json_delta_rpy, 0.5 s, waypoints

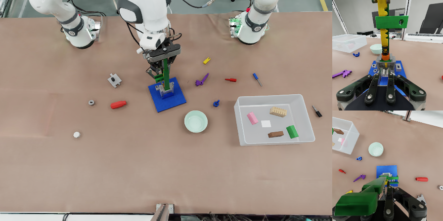R 382 11 245, 24 9 -97, 35 -94 0, 18. L 354 0 69, 84 33 -43, 36 -93 0, 19. Camera 871 50 1022, -35 -4 -94, 0 100 -4

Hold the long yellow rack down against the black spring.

{"right": {"position": {"x": 0.3, "y": 0.0, "z": 0.2}, "rotation": {"roll": 0.1, "pitch": 0.0, "yaw": 0.0}, "grip": 0.00}, "left": {"position": {"x": 1.8, "y": 0.4, "z": 0.3}, "rotation": {"roll": -0.4, "pitch": 0.8, "yaw": -0.3}, "grip": 0.00}}
